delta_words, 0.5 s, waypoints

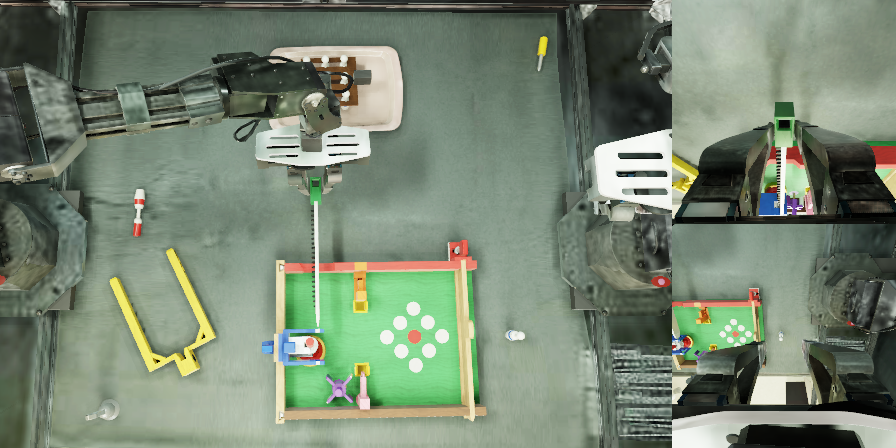R 293 521 117, 0 100 -1, 100 0 1, 35. L -17 781 200, 3 96 -28, 100 -2 4, 16. Camera 858, 2 98 18, 100 -2 0

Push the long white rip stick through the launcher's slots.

R right 0 open 1 L left 1 down 1 near 13 tipaway 0 close 16
